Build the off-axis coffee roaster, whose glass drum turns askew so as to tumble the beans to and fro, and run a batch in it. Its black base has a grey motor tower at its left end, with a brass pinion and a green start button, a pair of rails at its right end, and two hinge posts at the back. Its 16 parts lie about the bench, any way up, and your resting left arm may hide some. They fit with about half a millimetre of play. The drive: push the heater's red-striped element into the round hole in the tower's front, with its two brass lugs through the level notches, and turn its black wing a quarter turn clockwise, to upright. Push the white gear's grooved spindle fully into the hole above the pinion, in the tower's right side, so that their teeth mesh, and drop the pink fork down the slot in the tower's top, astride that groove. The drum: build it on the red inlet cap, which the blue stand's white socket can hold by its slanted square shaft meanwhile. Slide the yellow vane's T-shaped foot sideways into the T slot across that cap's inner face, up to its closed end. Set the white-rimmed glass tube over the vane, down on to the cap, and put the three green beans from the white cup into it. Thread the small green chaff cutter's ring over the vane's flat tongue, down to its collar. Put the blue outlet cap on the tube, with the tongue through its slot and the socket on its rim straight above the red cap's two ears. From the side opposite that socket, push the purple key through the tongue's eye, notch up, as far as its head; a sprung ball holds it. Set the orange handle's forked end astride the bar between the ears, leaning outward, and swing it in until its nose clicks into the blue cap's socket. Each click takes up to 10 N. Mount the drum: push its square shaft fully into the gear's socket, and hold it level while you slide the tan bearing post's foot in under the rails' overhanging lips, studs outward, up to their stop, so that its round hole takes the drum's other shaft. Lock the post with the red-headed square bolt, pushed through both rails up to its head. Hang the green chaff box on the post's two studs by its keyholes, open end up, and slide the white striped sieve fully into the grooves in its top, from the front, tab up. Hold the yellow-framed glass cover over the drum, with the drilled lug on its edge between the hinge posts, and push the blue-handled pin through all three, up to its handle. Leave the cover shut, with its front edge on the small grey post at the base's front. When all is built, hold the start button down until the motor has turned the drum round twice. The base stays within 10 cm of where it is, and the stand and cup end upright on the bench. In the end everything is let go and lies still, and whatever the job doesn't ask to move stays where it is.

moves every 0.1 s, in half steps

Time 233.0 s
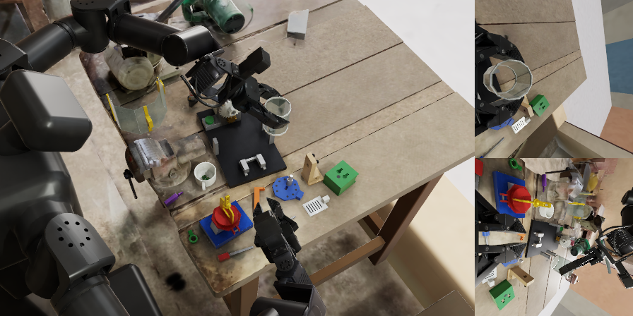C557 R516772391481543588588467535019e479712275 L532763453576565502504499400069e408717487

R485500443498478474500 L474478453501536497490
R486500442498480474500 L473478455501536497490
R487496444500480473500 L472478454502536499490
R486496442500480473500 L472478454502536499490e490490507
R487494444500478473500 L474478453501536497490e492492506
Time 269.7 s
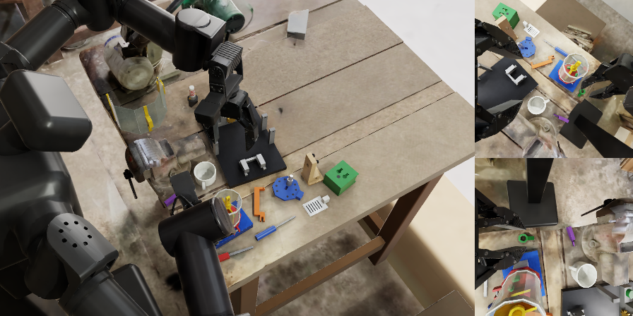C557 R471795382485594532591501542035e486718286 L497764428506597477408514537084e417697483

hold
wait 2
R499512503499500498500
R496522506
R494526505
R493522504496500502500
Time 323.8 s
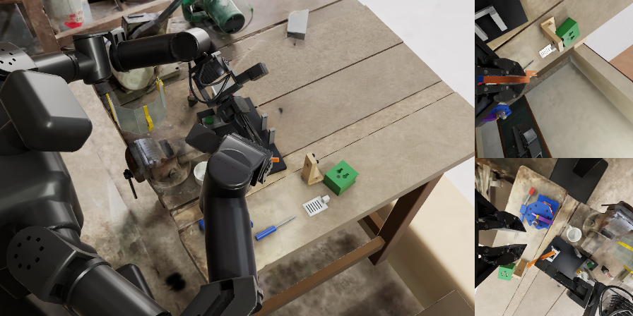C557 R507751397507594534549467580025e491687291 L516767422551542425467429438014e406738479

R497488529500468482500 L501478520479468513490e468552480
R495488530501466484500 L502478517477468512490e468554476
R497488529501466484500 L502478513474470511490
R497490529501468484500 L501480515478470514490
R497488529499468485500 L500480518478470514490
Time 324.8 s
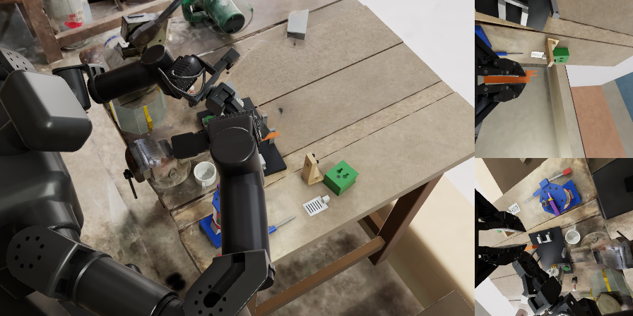C557 R504744413513590542479461590025e495684301 L518755432579534449518408465014e389759468

R497488533503468483500 L496496497496496500490
R500500527503478487500 L501496502
R504512521499490494500 L502496504
R501520515499494498500 L502498504
R499520512499494498500 L502496504
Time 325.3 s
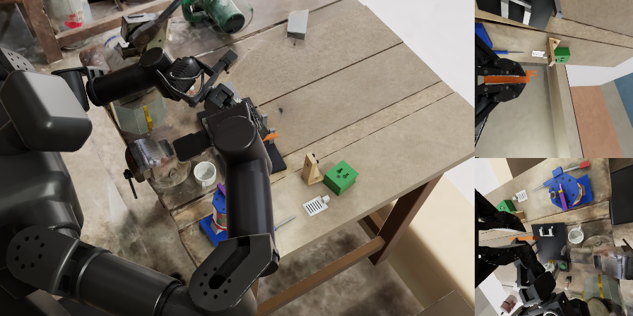C557 R505744420514588546463462585025e496683306 L517755431579534449518407466014e388760467

R499518507 L502496504
R499516507500496500500 L502496504
R500518509500496500500 L502496504
R502518508499496498500 L502496504
R498514505 L502498504
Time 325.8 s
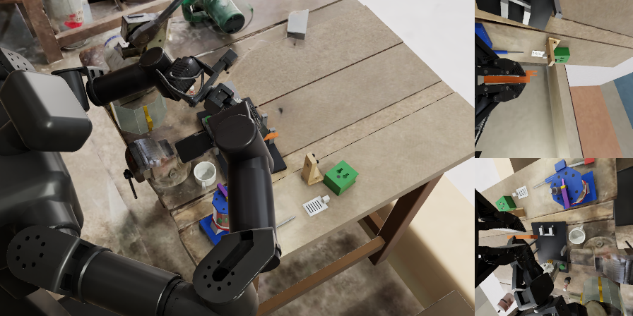C557 R505747422514588546460462583025e497684308 L517755431580533450518407467014e388760467

R497508499
R499506498
R499506498
R499506498
R499506498
R499506498
R499506498
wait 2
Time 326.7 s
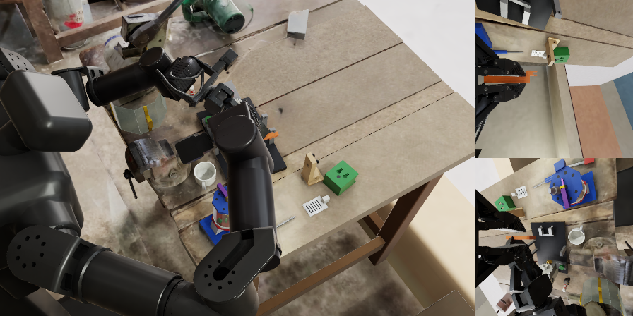C557 R505748422514588546460463583025e497684308 L517755432580533450518407467014e388760467

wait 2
R502512504
R503522510
R503524510
R502518508
R503512505
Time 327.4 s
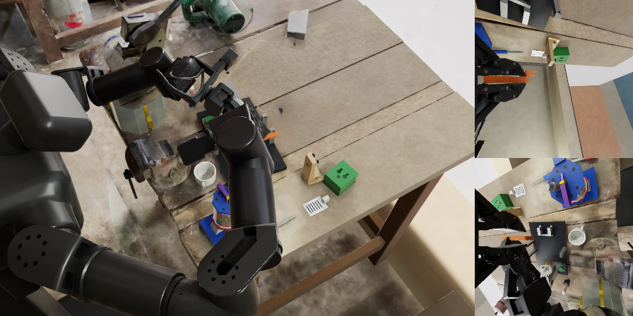C557 R505752424514588546459463583025e498686310 L517755432580533450518407467014e388760467

R503510505
R504512507
R502514508
R502514508
R503508505
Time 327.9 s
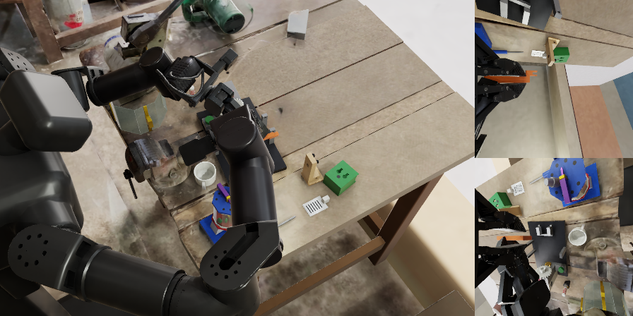C557 R506755425514588546459463583025e498686312 L517755432580533450518407467014e388760467

R501504502502502499475
R501500502502502499475
R497500499500500500483
R499500498500500500491
R499500498500500500491
R498500501500500500491
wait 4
L500500500500500500514
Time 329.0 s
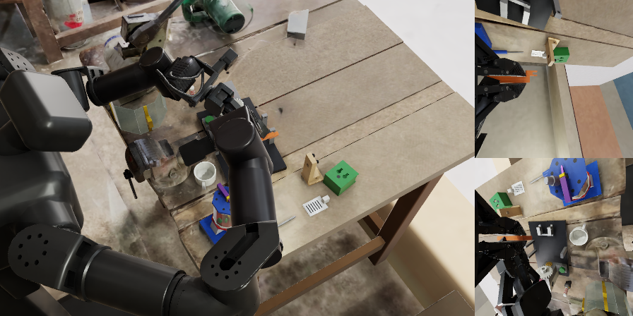C557 R506755426515587547460462583010e498687312 L517755432580533450518407467014e388760467

L500500500500500500514
L499500498500500500512
L499500498500500500505
hold
hold
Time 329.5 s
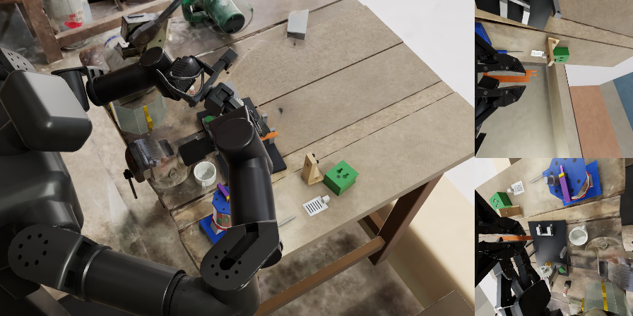C557 R506755426515587547460462583010e498687312 L517755432580533450518407467026e388760467

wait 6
L487494509
L475488517
L460474523
L450462521504502500500
L467474514
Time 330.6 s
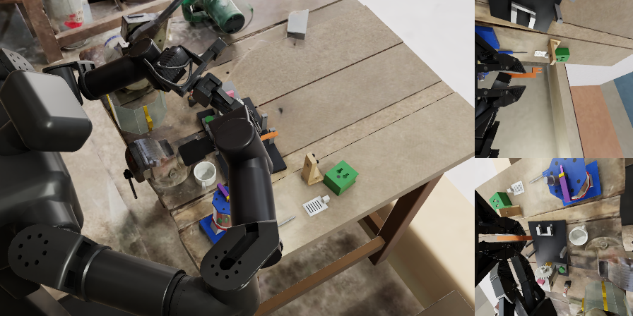C557 R506755426515587547460462583010e498687312 L510749435579534449517408466026e383759470

L477466503505502497500
L473448491507506496500
L473430491511506495500
L486454498507502496500
L487454491509504495500
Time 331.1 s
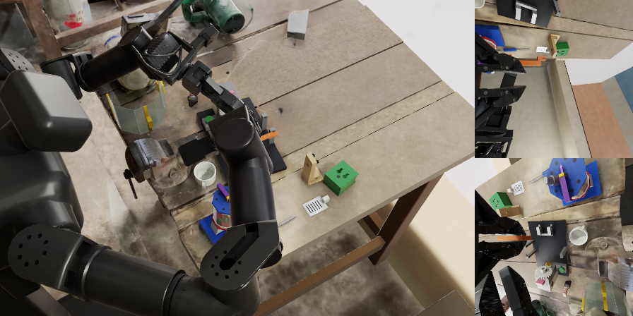C557 R506755426515587547460462583010e498687312 L504738434578535449514410459026e382756474

L478444484512506496500
L475426481512508492500
L486454489508506494500
L478466484512508494500
L460464469520514495500
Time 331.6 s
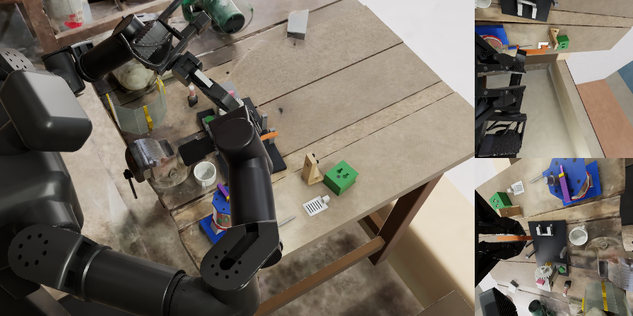C557 R506755426515587547460462583010e498687312 L497727429576537447507414450026e384752478

L461462468521512492500
L459478467523514493500e505484513
L448494459526518494500
L462496470519514493500
L463510472518514495500
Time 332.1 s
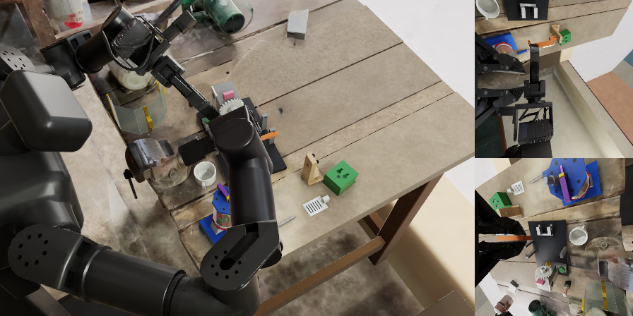C557 R506755426515587547460462583010e498687312 L487724420572543445495425434026e384748481

L453524465522516495500
L461520471519514497500
R504500491499504512490 L474540480513510498500
R507500483499510521490 L478558484511508499500
R515496481499512521490 L476572483509508500500
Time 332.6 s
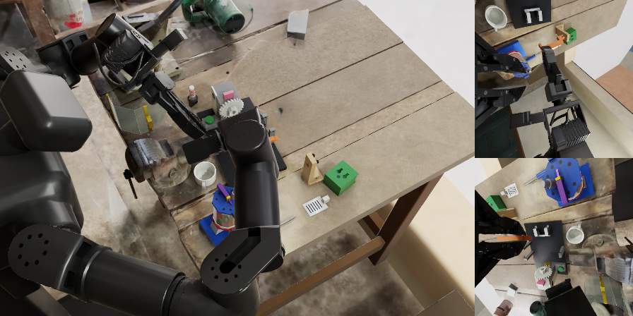C557 R506755423508589545467459585010e498687311 L479733414567549445486435425026e380750481

R510498488499506512490 L486544489504504500500
R510498488502508513490 L487546491503504501500
R507498483501510520490 L487560491504504500500
R512498480500512522490 L482574487505504502500
R510498488499508512490 L487546488
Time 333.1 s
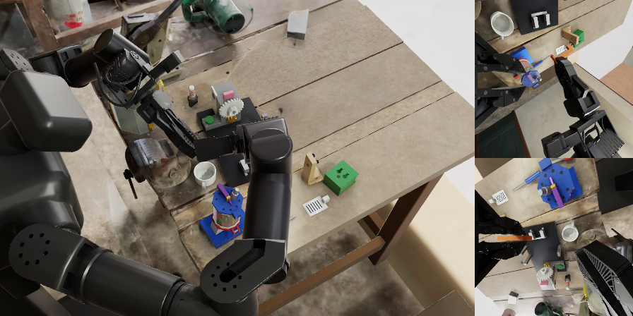C557 R508755420498589545481455587010e498689308 L476747412566552445483439422026e374755476

R510498488499508512490 L487544488501504502500
R508496485501510520490 L487558491504506500500
R514498479500512522490 L482572487505506502500
R510500488499506512490 L488546490
R507500487499506512490 L487544488501504502500
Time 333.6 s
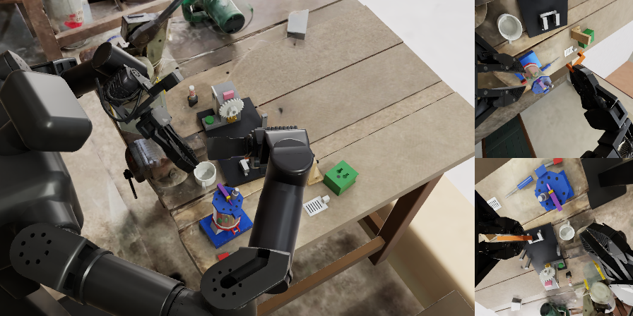C557 R509755416489588545493454588010e498690306 L473759410564554445481442421026e369760471

R504498482501508520490 L488560490504506498500
R512498478500512522490 L482572487504506500500
R511500486500508513490 L486544489
R508502480503506519490 L492514493
R504500469505510531490 Le495492512
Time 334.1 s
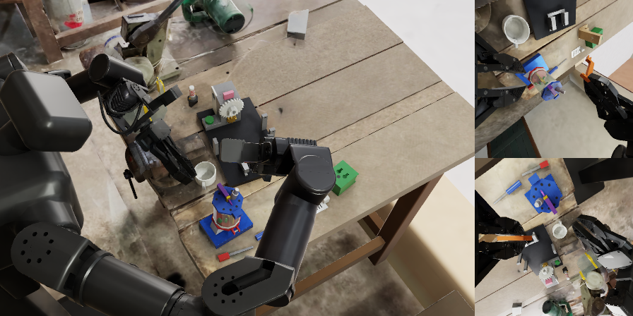C557 R510754411474584548509453588010e497693304 L471771409563555445478445420026e364764465

R509504455505512536490 Le494490514
R505506453506510535490
R505510453506510535490
R502512452507510537490
R503516453507510537490e492542479
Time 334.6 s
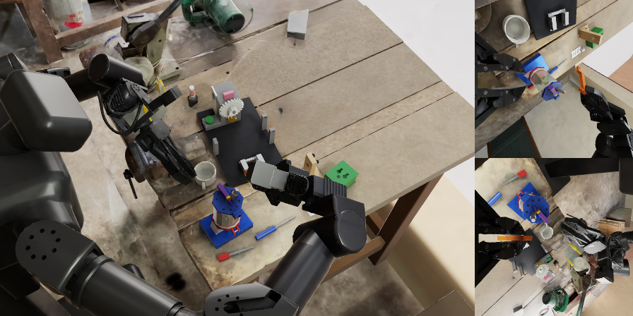C557 R510753402455570556530453583010e496700299 L471771409563555445478445420026e364763467

R505520453506512535490
R506518459506514535490
R509520460504516534490
R508524462502516535490
R507524461502516535490
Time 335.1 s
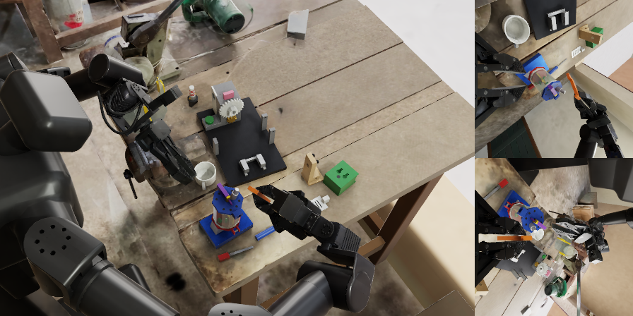C557 R512757391442547567556463574010e493709294 L471771409563555445478445420026e364762467

R502524461502516535490
R500524460502514535490
R494522462502514535490
R490520462502514535490
R485518461503512537490
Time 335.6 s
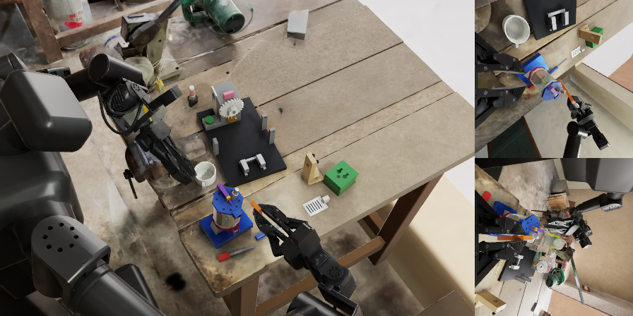C557 R512760383440528575573480565010e490714290 L471771409563555445478445420026e364762467

R482518464503512537490
R481520467504512534490
R482518469504510529490
R484516477500508522490
R487516488500504513490
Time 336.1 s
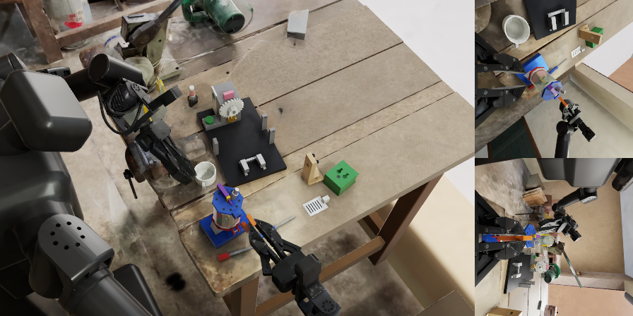C557 R508763375443508582582500557010e486718285 L471771409563555445478445420026e364762467

R493516495502502508490
R492518497501500506490
R492518497500502504490
R493516499500502504490
R495516498500502504490
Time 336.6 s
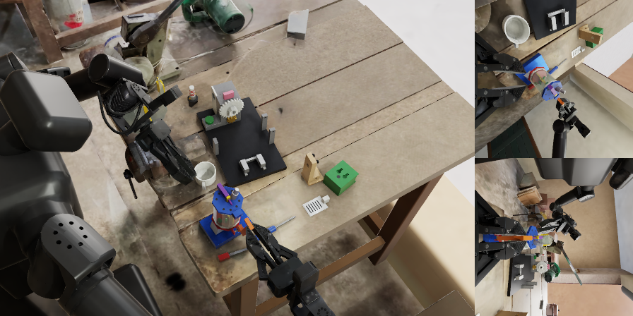C557 R507766374445505583583503555010e485720285 L471771409563555445478445420026e364762467

R496512500
R496508500
hold
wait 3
R498504501
R496506502
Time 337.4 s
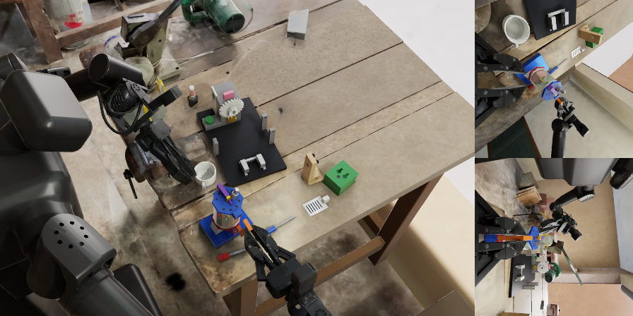C557 R506768374445504583583504555010e485721286 L471771409563555445478445420026e364762467

R497508504498498501490
R497510504
R498506501
R499504498
R499502498
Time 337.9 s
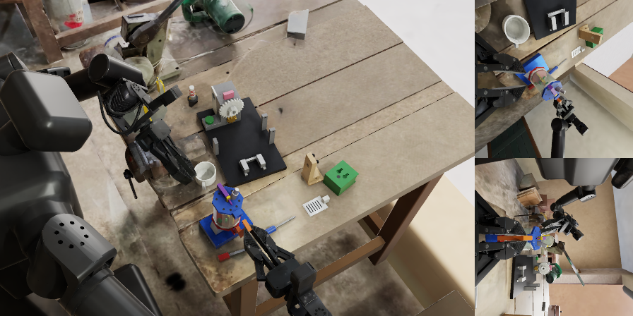C557 R506769375444505583583505556010e486722286 L471771409563555445478445420026e364762467

R498502501
hold
R499502503
hold
R500504500
R498504501
R496504502
hold
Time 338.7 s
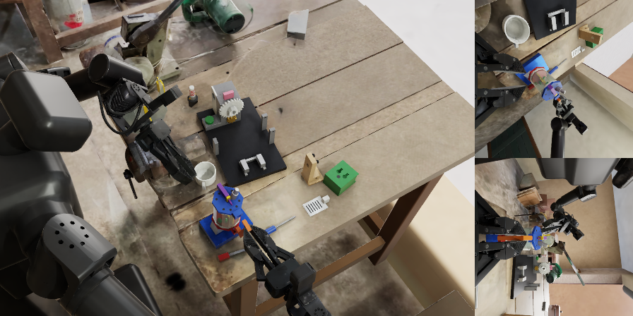C557 R505770375444505583583504556010e486722287 L471771409563555445478445420026e364762467

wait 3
R498504501
R498508501
R496510502
R496512502
R496512502
R496510502
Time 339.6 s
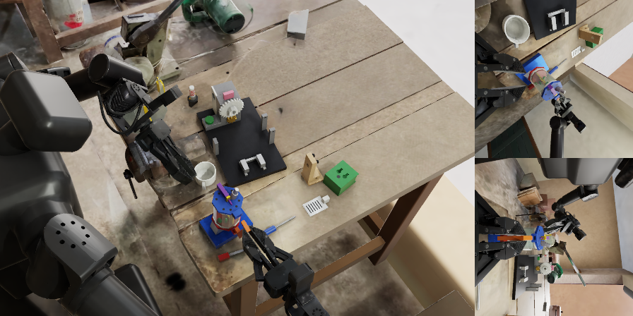C557 R505773376444505583583504556010e486723288 L471771409563555445478445420026e364762467

R498504501
hold
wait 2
R496500504494500496490
R495496507487500493490
R493494508487498491490
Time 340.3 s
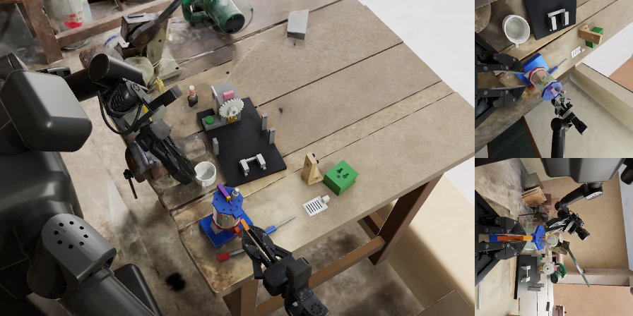C557 R504773377444511582583504555010e486721286 L471771409563555445478445420026e364762467

R493496508487498491490
R493496508487500491490
R493496508487500493490
R495496507487498493490
R493496508487498491490
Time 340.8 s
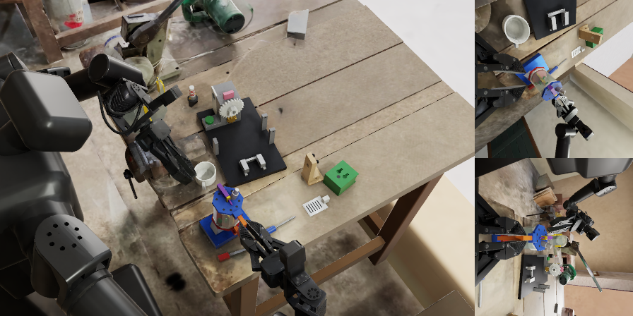C557 R503772379445523580583504556010e485715283 L471771409563555445478445420026e364762467

R493498508487500491490
R493498508487500493490
R494498505490498494490
R494498505493498495490
R496496504493500495490
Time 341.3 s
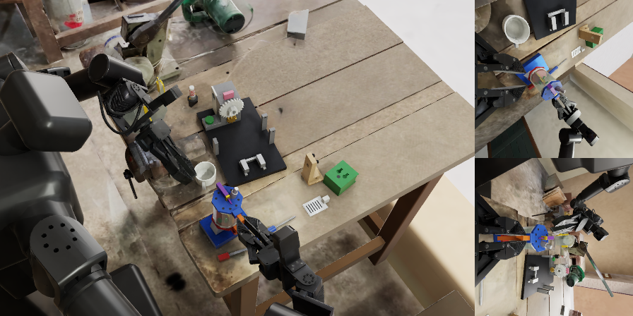C557 R502771381446534577583504556010e484710280 L471771409563555445478445420026e364762467

R494496505493500495490
R494496505493498495490
R494496505493498495490
R497498504
R498498501
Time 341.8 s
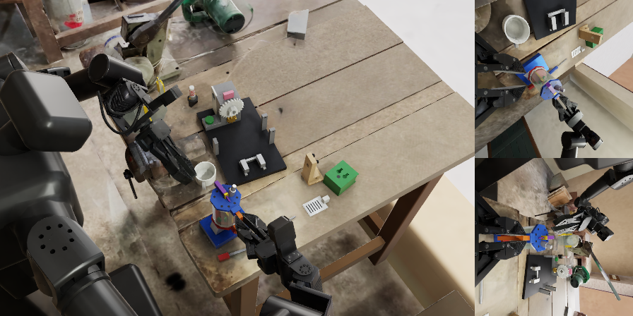C557 R501770382448540575583504556010e483708278 L471771409563555445478445420026e364762467

hold
hold
R499502498501500502490
R500502496504500504490
R501504493507500505490
R503506492507500505490
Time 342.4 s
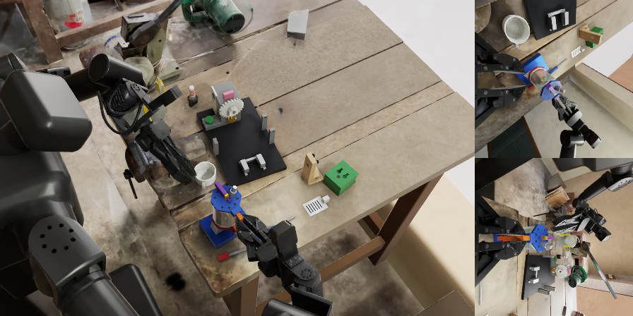C557 R501770381447536576583504556010e483709279 L471771409563555445478445420026e364762467

R504506494507500505490
R504506494507500505490
R503504496504502503516
R500502500501502502516
R500500500500500500514
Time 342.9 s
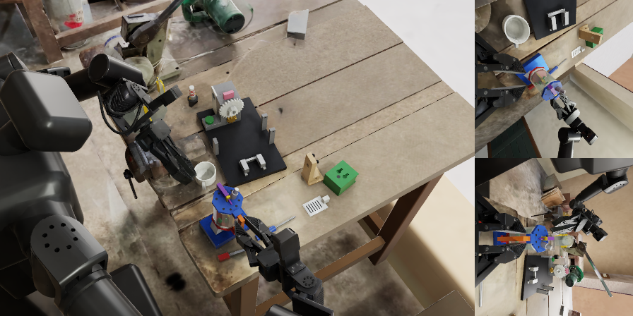C557 R502771380446532578583504556020e484711280 L471771409563555445478445420026e364762467

R502498499500500500506
hold
R504498500
R504498500
R504498500
R503498501
R503498501
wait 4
R512494487
R520488474
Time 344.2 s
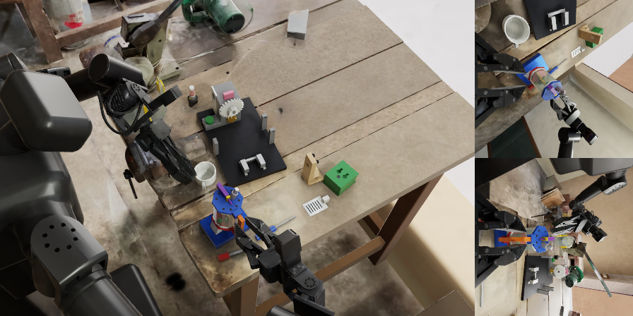C557 R502771378445532577583505556025e484711281 L471771409563555445478445420027e364762467

R534486474497496490500
R545484482497490481500
R543486510495484473500
R535496529494480470500
R530494541493478468531
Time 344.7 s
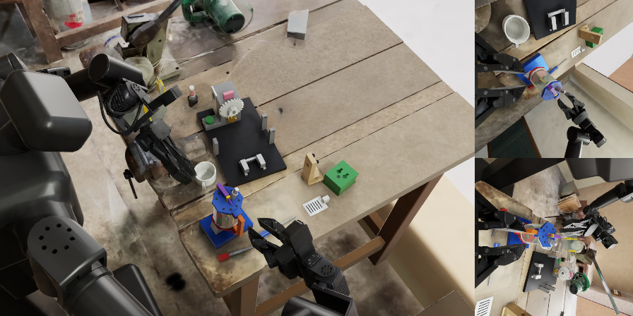C557 R511771378444547568574493567029e488710286 L471771409563555445478445420027e364762467

R530496541493480468531
R529494544494480467523
R529496544494478467508
R529494544495478469500
R529496544493480468500
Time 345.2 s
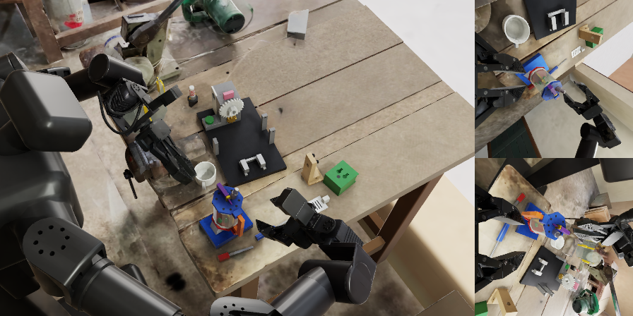C557 R517772387447565555558480579056e494708297 L471771409563555445478445420027e364762467

R528498542493480468500
R527494545495478469500e518496549
R529494544493478468500e516496550
R525496545494480470500
R524496544494480470500
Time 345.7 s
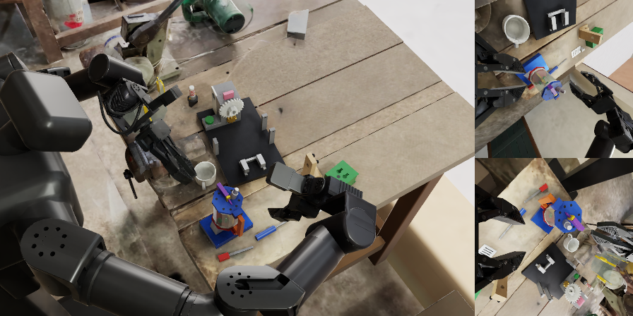C557 R523773396460582540535474590056e499706309 L471771409563555445478445420027e364762467

R526496543495478469500
R527496545494478467500
R527496545493480468500
R526494543494478470500
R525498541494478470500
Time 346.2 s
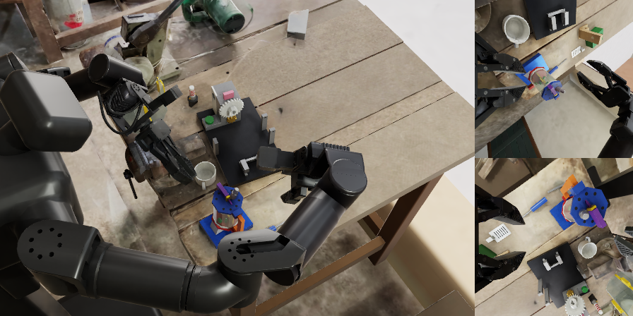C557 R531774407481594527506474596056e501701324 L471771409563555445478445420027e364762467

R527500540491480469500
R525498541491480469500
R524498544493478468500
R525498541494478470500
R523498542492478471500
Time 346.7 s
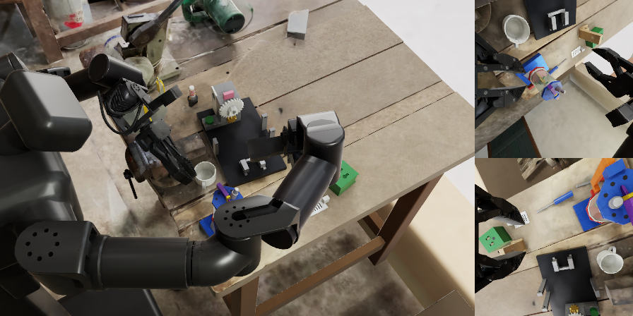C557 R537775416502598518483482597056e500698335 L471771409563555445478445420027e364762467

R525498541491480469500
R523498542493480468500
R523500536494480471500
R511500526495486482500
R508506516497492490500
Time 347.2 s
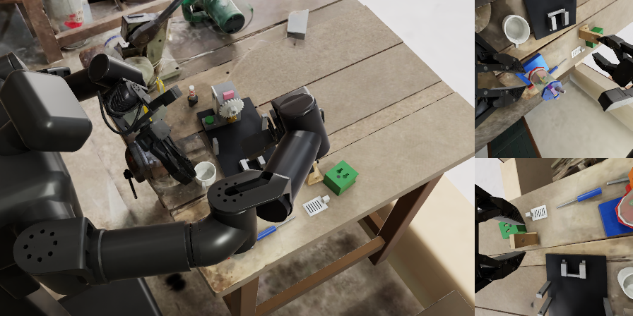C557 R542775425523596514464495593056e499695344 L471771409563555445478445420027e364762467

R513510513498496492500
R512512510496496493500
R507514510497496495500
R508512507499496494500e497514508
R507512505499496494500e499514507
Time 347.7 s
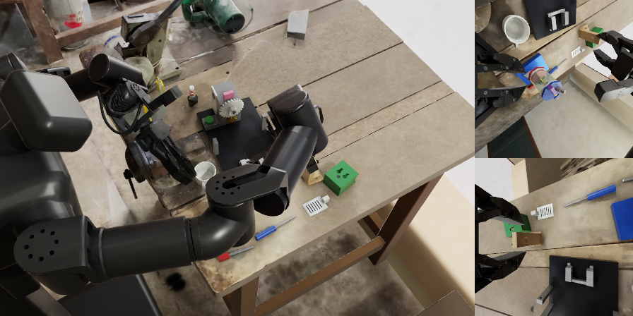C557 R546778428529595513460499592056e498697348 L471771409563555445478445420027e364762467

R503512510498496496500
R503508510
R503506505
R504504498
hold
